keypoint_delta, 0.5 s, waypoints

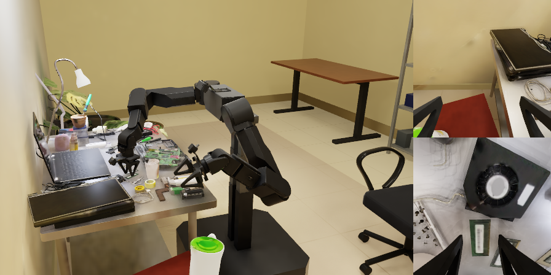R -370 782 1652, 0 100 0, -79 0 62, 44. L -98 632 1281, -89 37 -29, -32 -3 95, 99. Base. Camera 806, 0 34 94, 100 0 0

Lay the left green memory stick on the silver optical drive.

R502519501502500495495501501 L499500500501499501501499501 B500500500
